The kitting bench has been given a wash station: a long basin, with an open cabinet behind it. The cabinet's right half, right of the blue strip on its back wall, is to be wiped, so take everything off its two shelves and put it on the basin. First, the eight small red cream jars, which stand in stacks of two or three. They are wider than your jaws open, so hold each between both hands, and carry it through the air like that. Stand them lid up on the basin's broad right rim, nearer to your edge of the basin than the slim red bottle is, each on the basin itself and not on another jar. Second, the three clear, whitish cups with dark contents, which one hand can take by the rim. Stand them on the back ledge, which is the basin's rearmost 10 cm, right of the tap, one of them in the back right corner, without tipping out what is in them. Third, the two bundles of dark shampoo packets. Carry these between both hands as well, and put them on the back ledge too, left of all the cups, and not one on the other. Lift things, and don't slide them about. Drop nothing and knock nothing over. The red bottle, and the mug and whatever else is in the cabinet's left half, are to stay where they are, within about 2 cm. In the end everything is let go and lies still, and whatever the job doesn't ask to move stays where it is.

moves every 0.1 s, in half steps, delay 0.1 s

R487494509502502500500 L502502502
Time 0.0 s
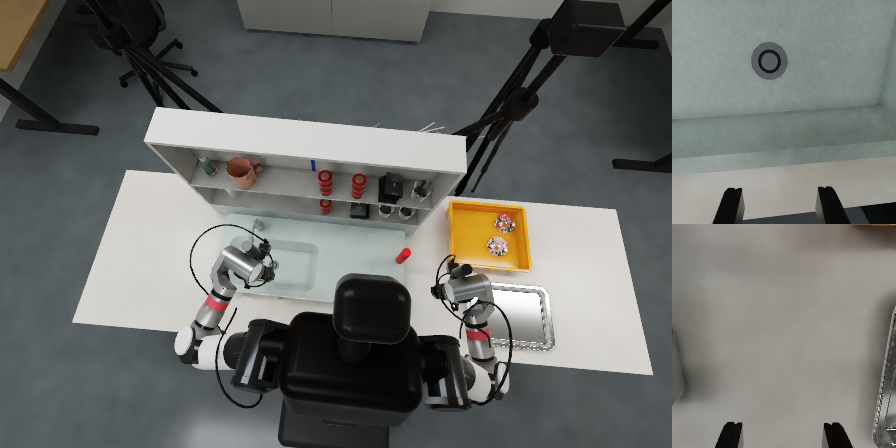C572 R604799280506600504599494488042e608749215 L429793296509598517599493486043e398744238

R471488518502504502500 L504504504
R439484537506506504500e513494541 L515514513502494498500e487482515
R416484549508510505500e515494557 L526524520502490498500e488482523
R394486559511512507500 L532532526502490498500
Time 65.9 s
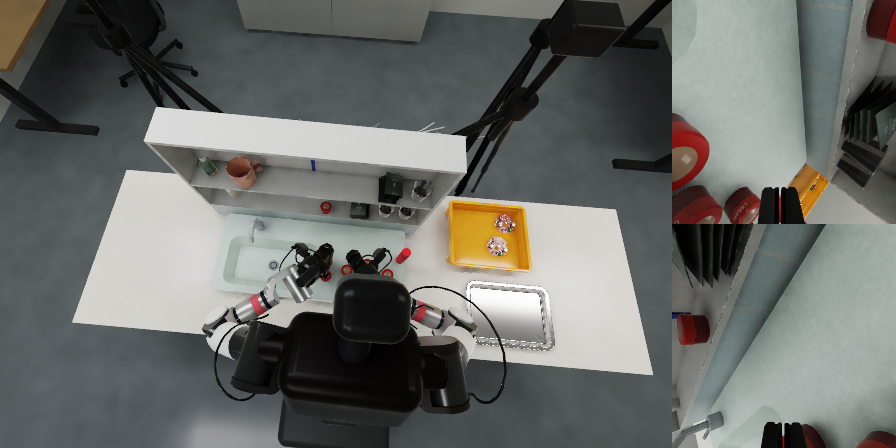C572 R514795321472566570544573449000e591757248 L492794324533567567519426564000e410754249

R436488605513498489500 L439488619504506498500
R434488604513498491500 L437488619504506498500e485446567
R439490595511500493500e416486553 L446494605e497454560
R447492587509500493500e424480548 L452494598502502500500
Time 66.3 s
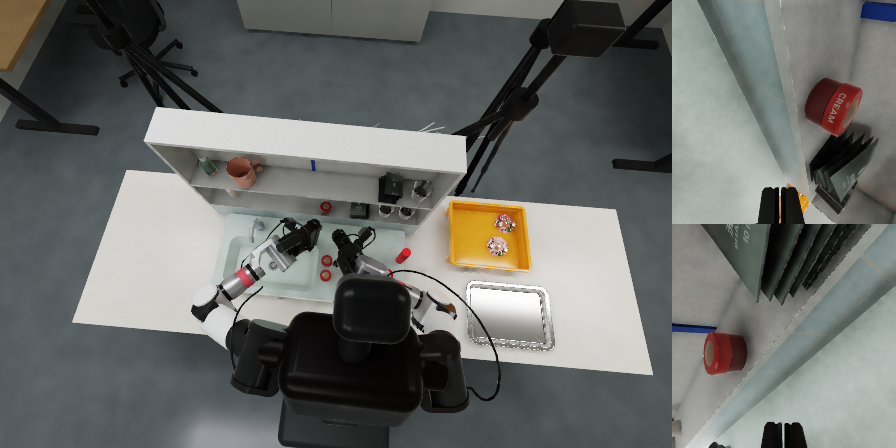C572 R502794343477561575550574455000e575756262 L480793348538565566521424562000e405742264

R465496565506498496500 L472498570
R482496546 L484498551
R492498523 L500500520
R493496507 L504498506
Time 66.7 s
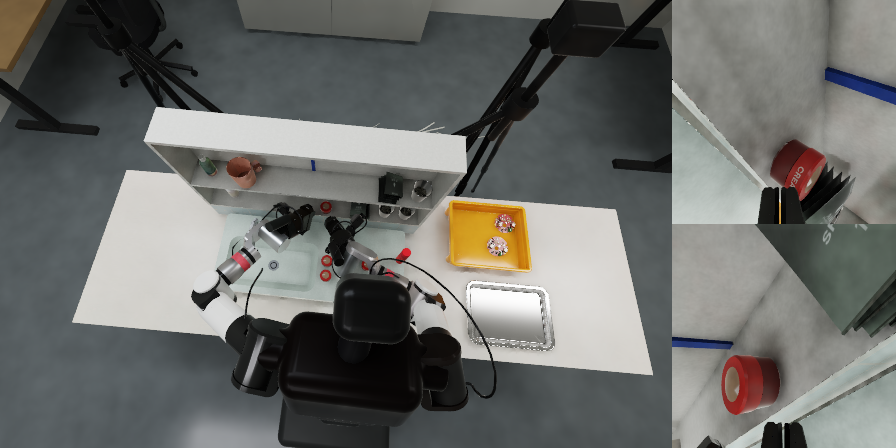C572 R497794355478560577552574458000e565753269 L474792361538564566522424561000e406736273

R494498500 L506500500
R496498500 L504500500
R496498498
R496498498
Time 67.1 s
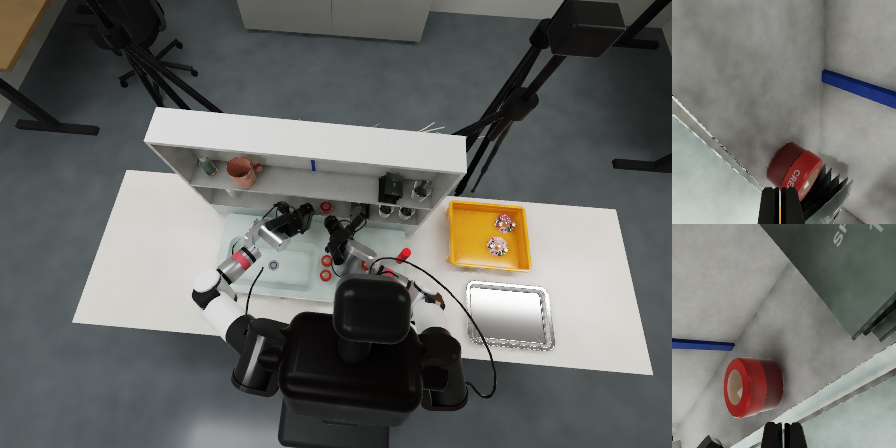C572 R497793355478559577552574458000e565753269 L474792361538564566522424561000e407736274

R496498500
hold
hold
hold
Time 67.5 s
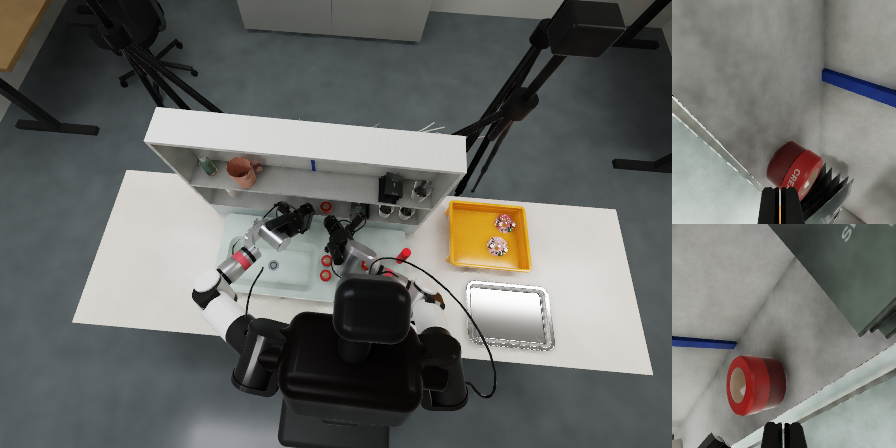C572 R496793355478559577552574458000e565753270 L475792361538564566522424561000e407736274

hold
R505504516 L509504515
R511508531 L516508531
R518508547 L521510542
R518510553 L524512546
R507506540 L524506530
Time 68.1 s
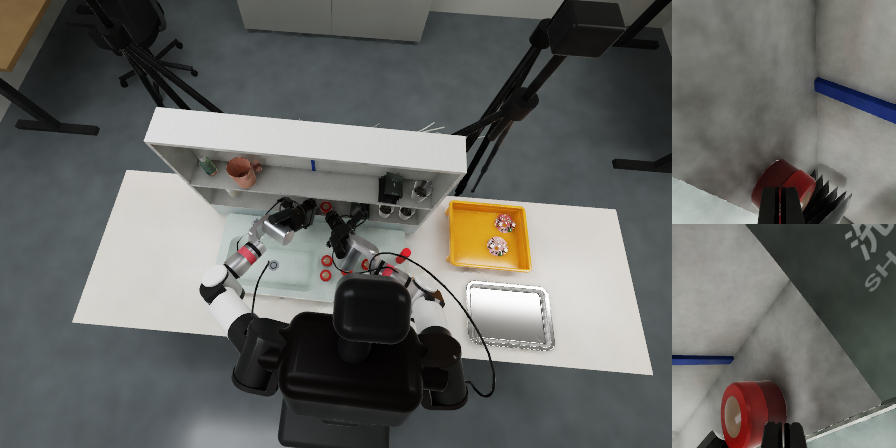C572 R498795362477559577552574458000e564751272 L478794368538564566522424561000e412738278

R494502523 L521502512
R485500511e487480519 L516504501
R487498511e490478521 L516502497
R493498507 L512502497
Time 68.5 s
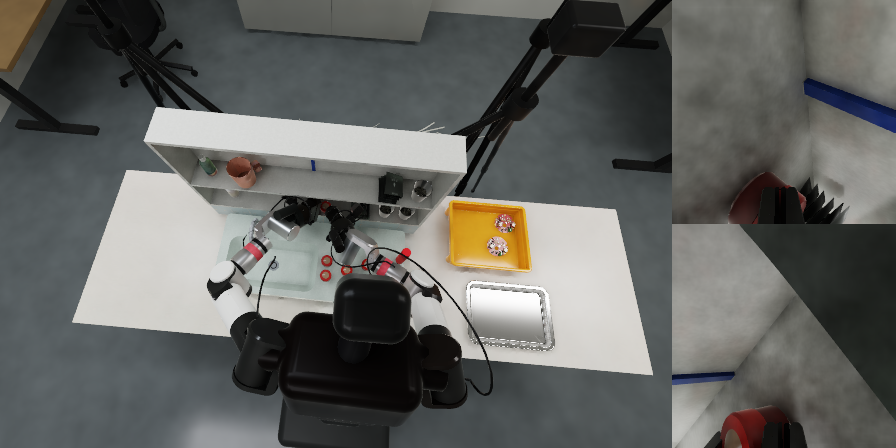C572 R498796367478560577552574458000e561747275 L481795371538564567522424561000e417739281

R492498501 L512500495
R490492497 L510494495
R490484497 L510486495
R490480499 L510480497
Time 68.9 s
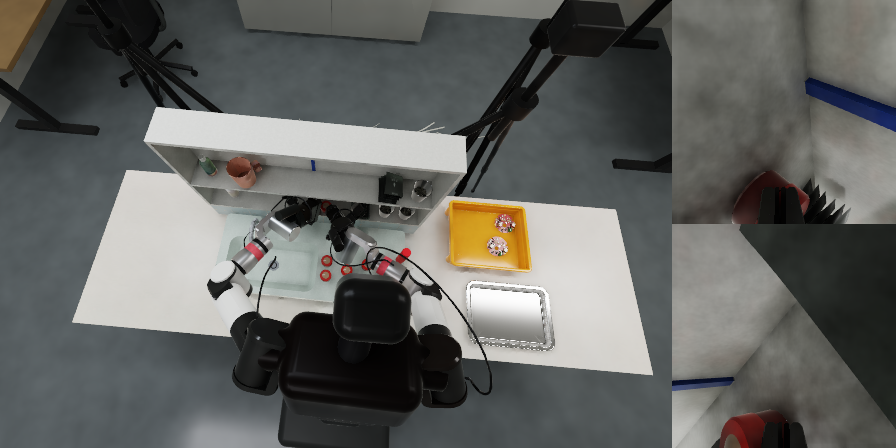C572 R498796368479560577553573457000e561746277 L482795371537565566522424561000e417739281

R490476501 L510478499
R490482501 L510484499
R490490499e503490510 L510492499
R490494499e503492508 L510496497
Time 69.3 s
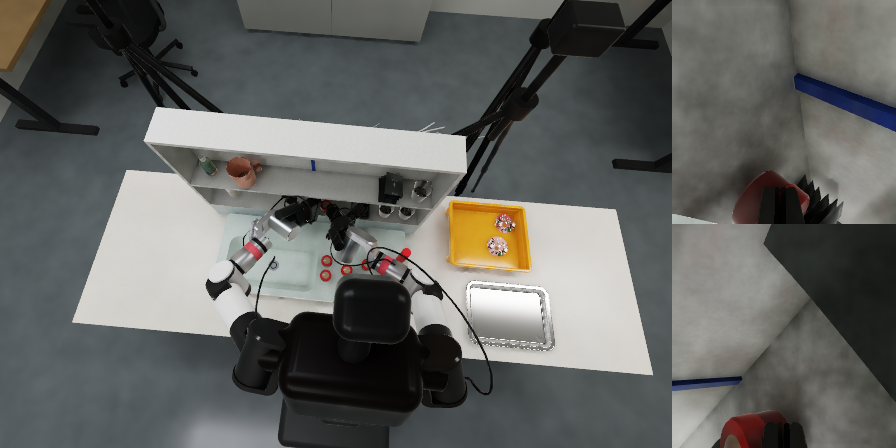C572 R498793368479560577552574457000e562745277 L482793371537565566522424561000e416738281

R490492499 L510494497
R490492499 L510494497
R490494499 L510496497
R492496499 L508496497
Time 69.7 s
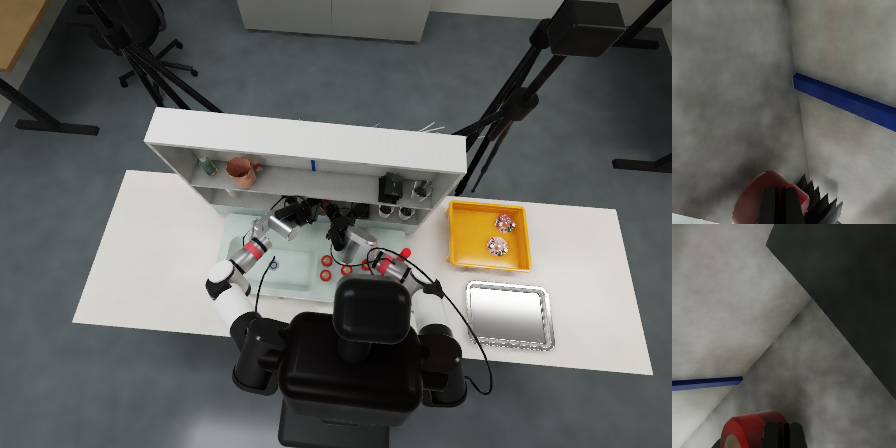C572 R498793368479560577553574457000e562745278 L482792371537565566522424561000e416738281

R492494499 L508496497
R490494499 L510496497
R490496499 L508496497
R490496499 L508496497
R490496499 L508498497
R490494497 L508498497
R490494497 L508498497
R490496499 L508498497
R490496499 L508498497
R490496499 L508498497
R486496481 L504498480
R481496463 L499498464
R486496427 L504498427
R494494400 L512496401
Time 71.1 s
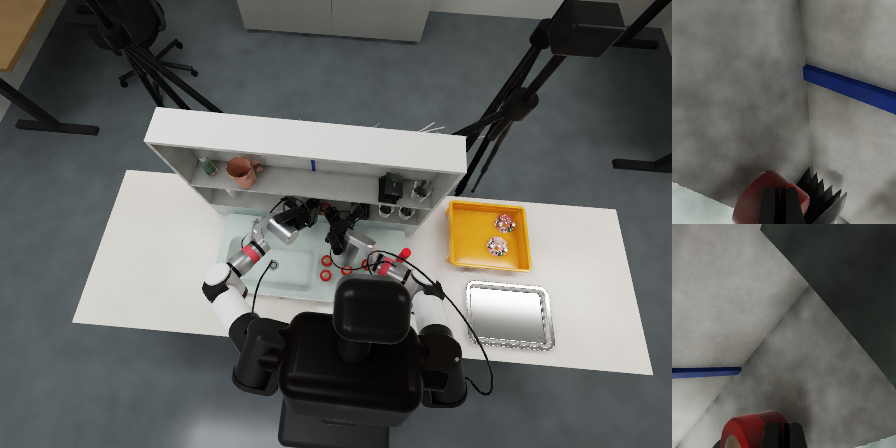C572 R497793363480560578553574457000e565747275 L481792366537565567522424561000e413739278

R525498386500500502500 L541498384500504498500
R551496384 L567496384500506496500
R576498394500504502500 L594496392498508496500
R587498403500506502500 L605496401498510496500e549568456
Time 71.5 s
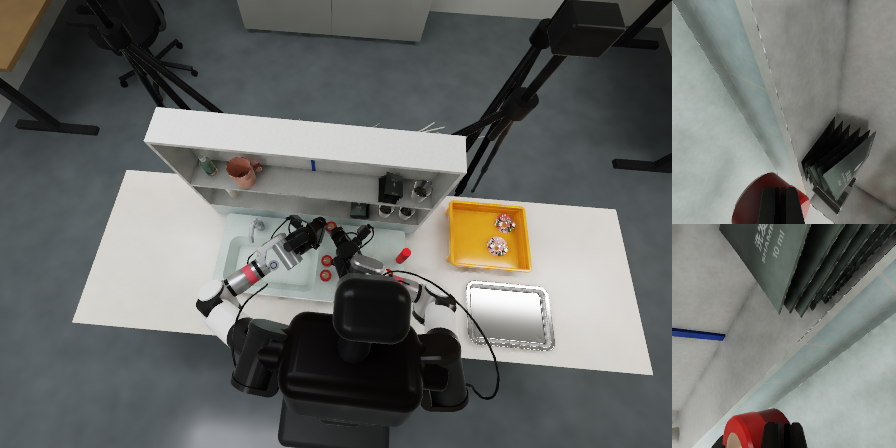C572 R506792340481559578552574457000e578753265 L489791344538565566524424561000e409745266

R595498410500508502500 L613494411500512496500e561568463
R597498412500510502500 L616496415498512496500
R597498414500512500500e577496404 L618496414498514496500
R597500414498510500500e574486396 L618496414500514496500
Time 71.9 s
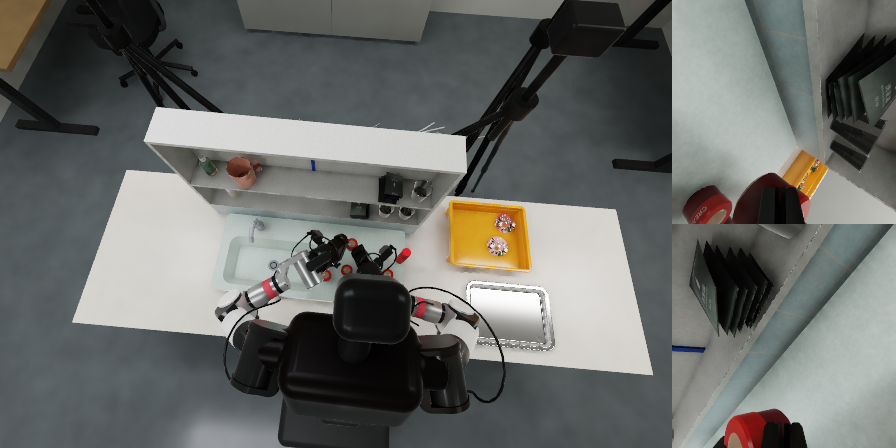C572 R526791322487559580549574454000e596754249 L511791327543565563528424559000e421757260

R597502410498510502500 L615498411500514496500
R595502408500510504500 L613500407498514496500
R586510401500508502500 L604508399498512496500e580536447
R580518395498506500500 L596516394498510496500e575532436
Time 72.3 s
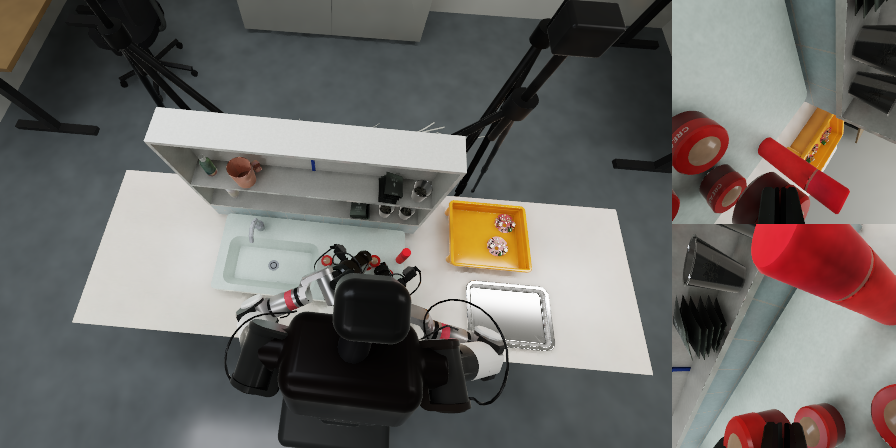C572 R548791304493558581544574450000e611747228 L532791311548564560532423556000e436765255

R564538395 L582536391496508498500
R554554399e521446410 L568552392496506498500
R532572427e499480434 L546570420496504498500
R516580455 L530580447
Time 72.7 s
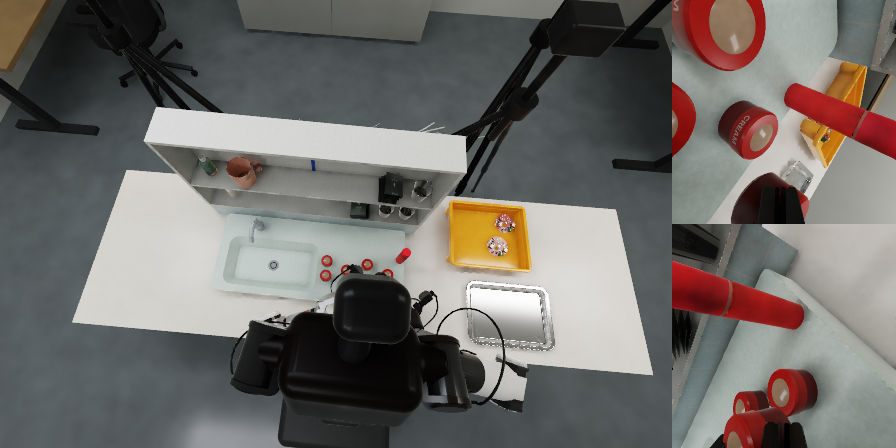C572 R561800285495559581543574448000e619736211 L547800292550564558534424555000e447770243

R501558482 L514560475
R495538492 L507538483
R494520500 L505520492e495498514
R492514501 L506514494e495498518
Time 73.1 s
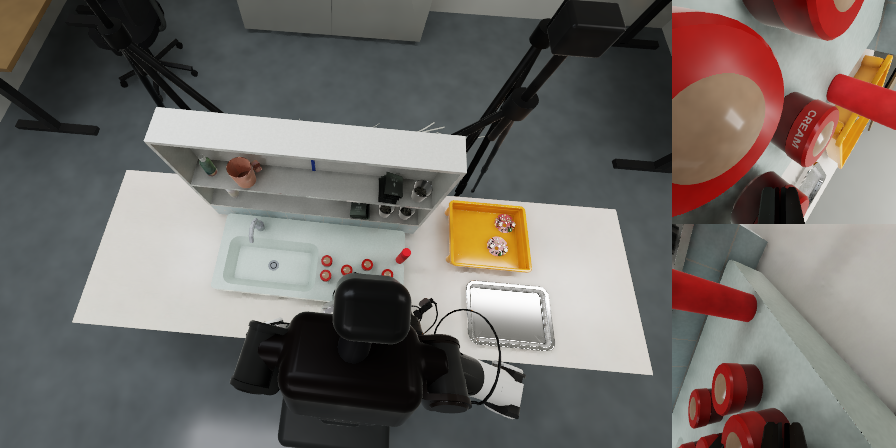C572 R563812281496560580544573448000e616738207 L549811287551565557534424556000e448770238

R492506503 L506506496
R492500501 L506502494
R498496498 L500498498
R504494494 L494496500
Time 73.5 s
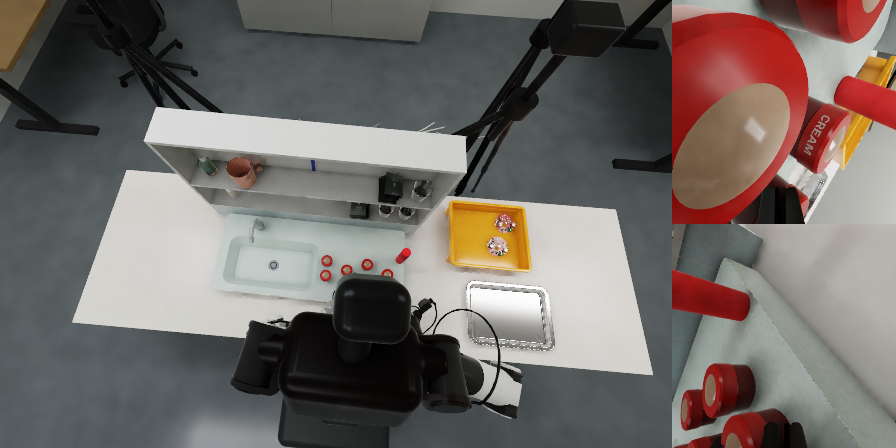C572 R563813281496560580544573448000e616739207 L549813288551565557535424555000e448770241

R511496489 L488496505
R517498489 L483498509
R513500491 L487502509e485496517
R506500496 L492502505e491498515
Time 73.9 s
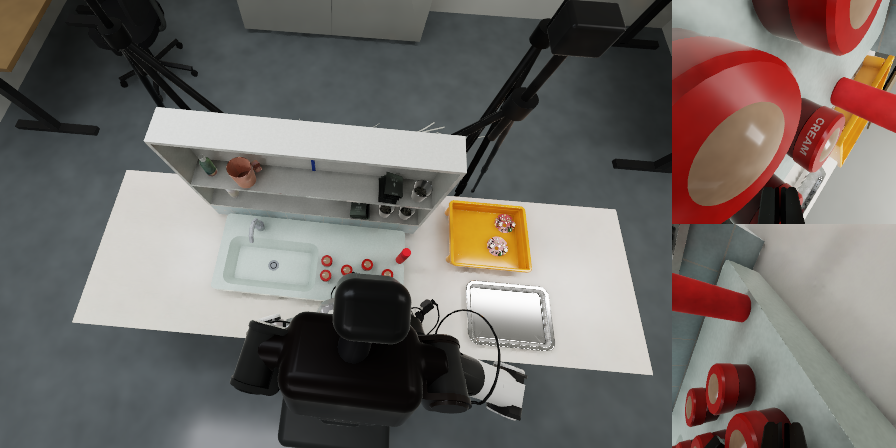C572 R565812279494559580543574449000e617737207 L547811288552564556534424556000e445770242

R504500498 L496502502
R504500498 L496504502
R504500498 L496502500
L496504500
L496504500
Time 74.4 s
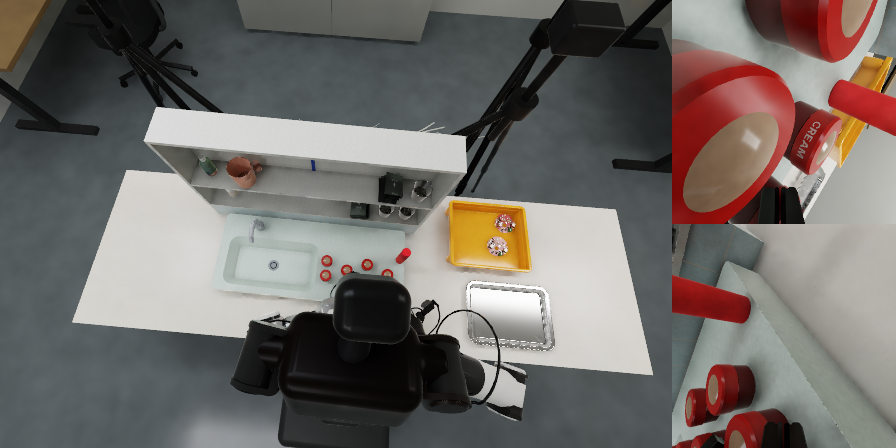C572 R565812279494559580543574449000e617736207 L547811289552564556534424555000e445769244

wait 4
R500484500 L500482500
R500466500 L500466500
R504452504500500498500 L496450502
R509442509500498494500 L490446505
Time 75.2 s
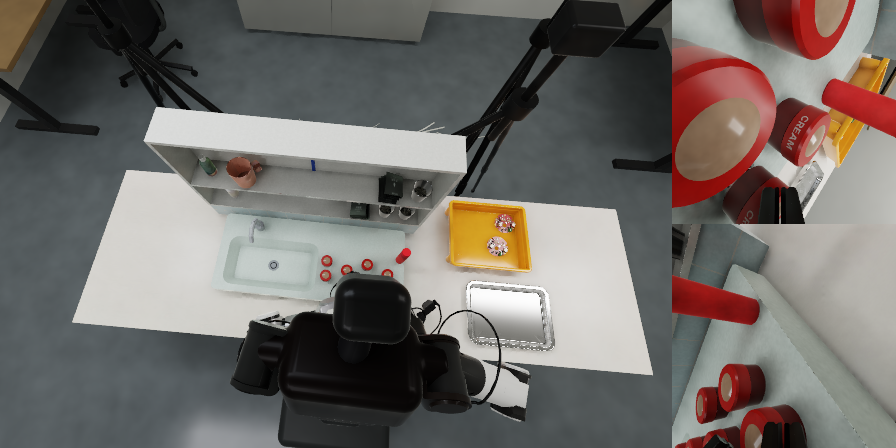C572 R566807279495559580543574448000e619733208 L546807288551565556534424556000e443769244

R529444536499492488500 L455444516504500502500
R549452558499488484500 L422444524506498504500
R557454584498482478500 L392456533506498506500
R558456594498478472500 L382462535507498507500
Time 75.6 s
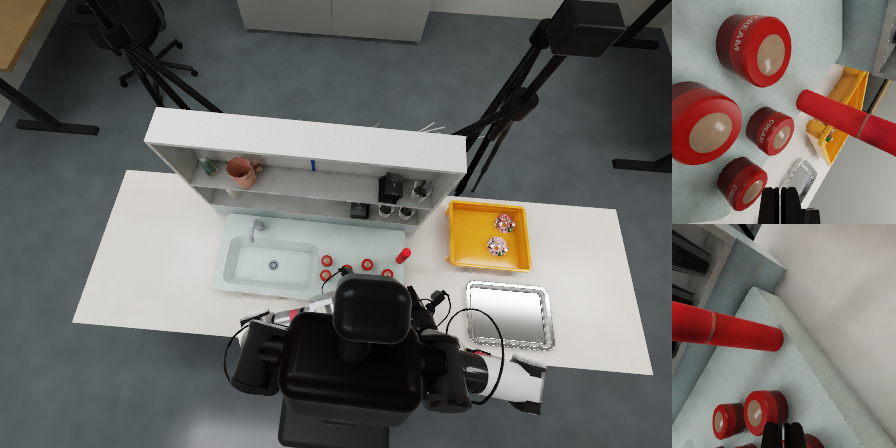C572 R573797287495562578553568450000e626723215 L534797292550564558535424554000e434766247

R551444606499474468526 L377472540509498509500
R541436609497472466526 L381476542509498509500e401446494
R523418609497470464518 L391484543509498509500e415446489
R510408606497468464500 L401486542509498507500
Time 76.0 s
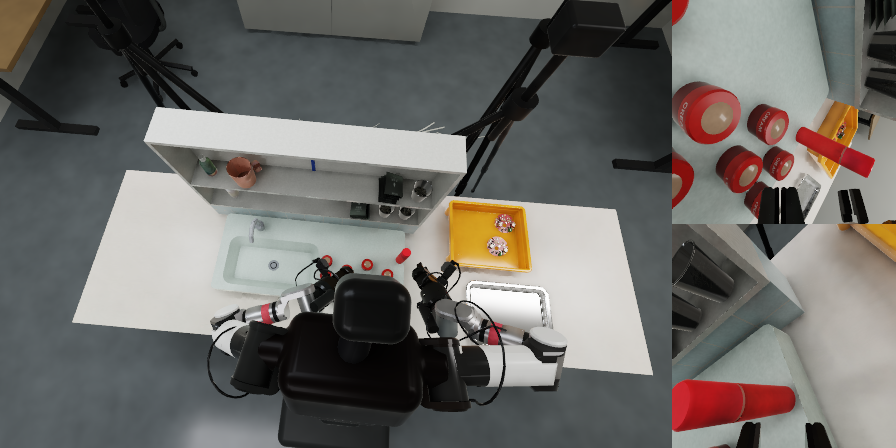C572 R583787307496566575576550459024e631706231 L510791300545564562539423550000e413756248

R492398599497466464500 L413492539507498507500
R488392595499466464500 L423496538507498507500
R477388590499466466500 L433498537505498508500
R471386587497468466500 L437500537505498508500
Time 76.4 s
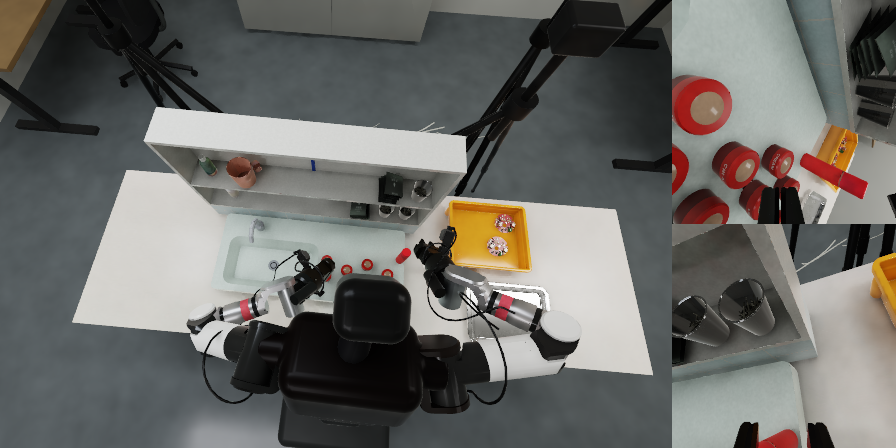C572 R582768325497571570595524480025e629694243 L493790308541563566543423547000e400745248

R460386581498468470500 L439498539504498506500
R456386580498468474500 L439500539504498506500
R454390578498472476500e470522575 L431498546504498506500e472454498
R450390578498474480500e457524588 L424496548504498506500e472448500
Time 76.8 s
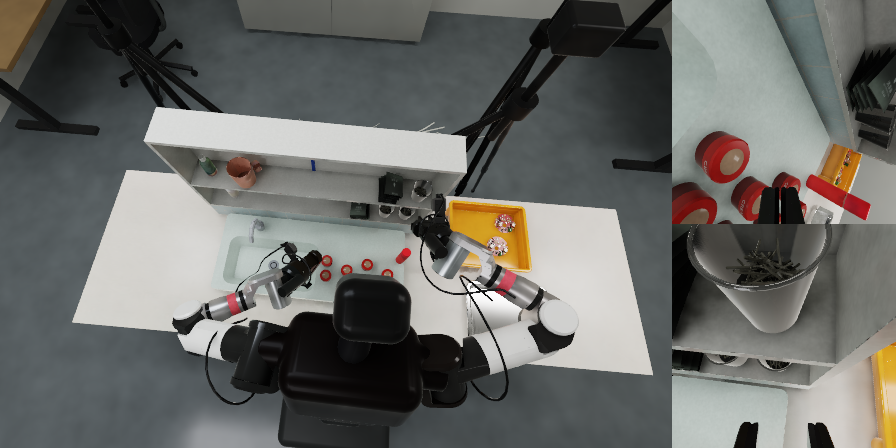C572 R576747341498575566600500502025e625692254 L480790316538562568545423545000e393734250

R453418566499480488500 L418490549504498506500
R462440557499486492500 L417488547505500508500
R475472536500492494500 L433488537504498506500
R484488523 L450488526
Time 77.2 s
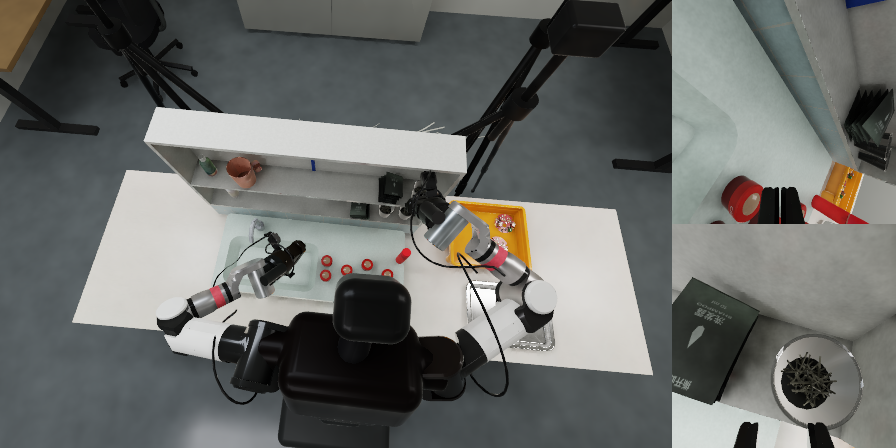C572 R568732353498576565598490515025e618696267 L464788325535562570548424543000e388722251

R493502513 L463490517
R497504510500498498500 L467492515502500502500
R496502506 L483496507
R496498504 L494498502
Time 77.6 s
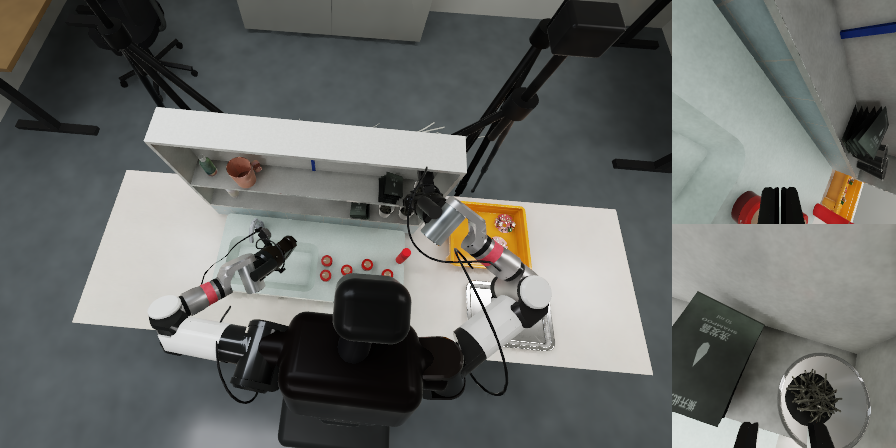C572 R567732356498576565598489516025e616696270 L457786329534561571549424542000e387716252

R498498502
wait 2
R499512512
R500524522
R500536526
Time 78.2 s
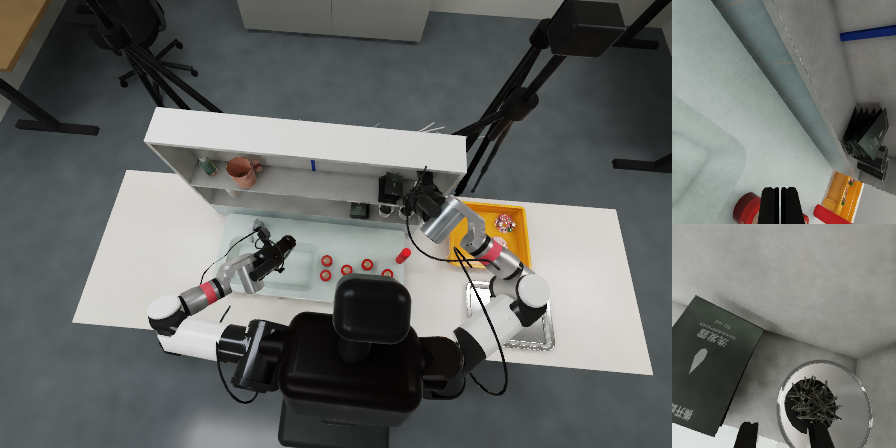C572 R567733358498576565598489516025e615697271 L456786329534561571549424542000e386715252

R500538526
R500530520
R499520514
R498508506500500502475
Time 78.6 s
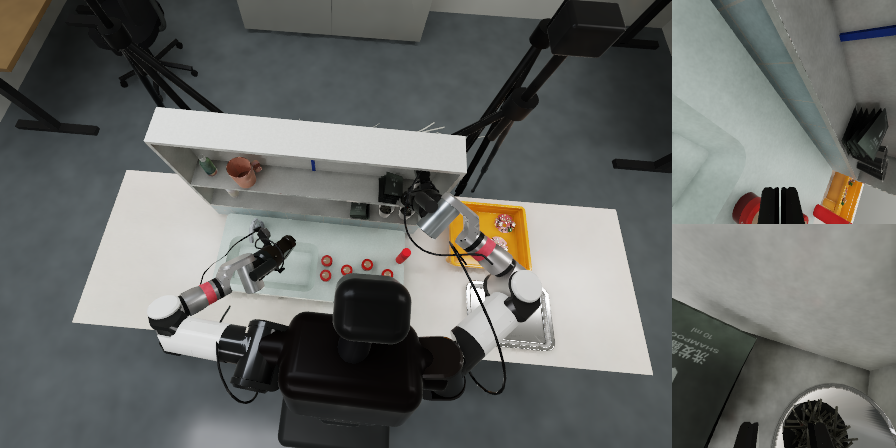C572 R567740362498576565598489516025e613700273 L456786329534561571549424542000e386715252

R498504502498500502475
R498502500500500500488
R498500500500500500492
R498500498500500500492
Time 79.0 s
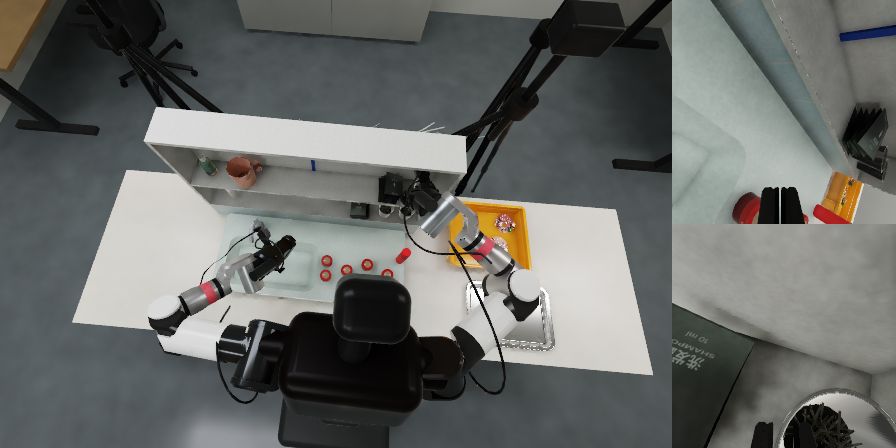C572 R567740363498576565598489516009e613701273 L456786329534561571549424542000e386715252

R498502498498500500492
R500494500
R500486500
R500480500
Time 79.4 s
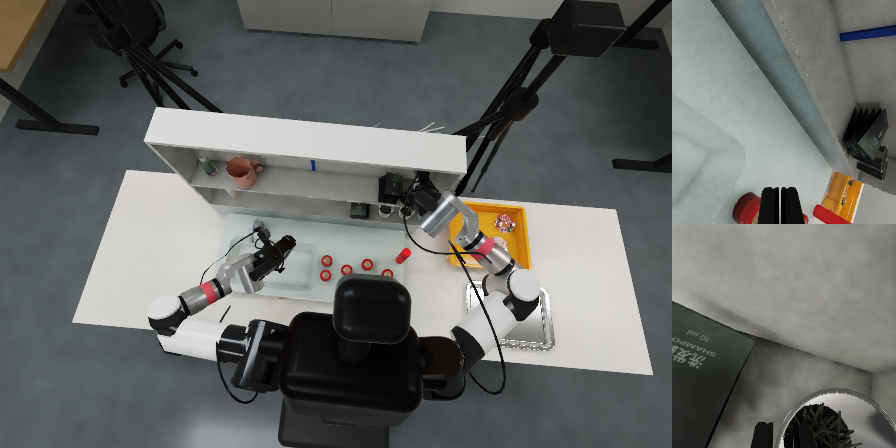C572 R567740363498577564598489516009e612701274 L456786329534561571549424542000e386715252

R500476502
R502484502
R502492502
R502496502
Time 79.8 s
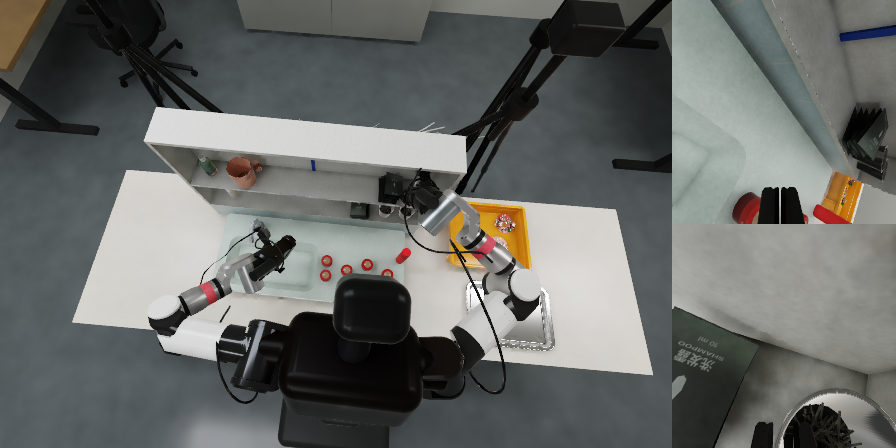C572 R567737363498577564598489516009e612699274 L456786329534561571549424542000e386715252

R502496502
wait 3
R499498484
R497500468
R495504438
R495504414
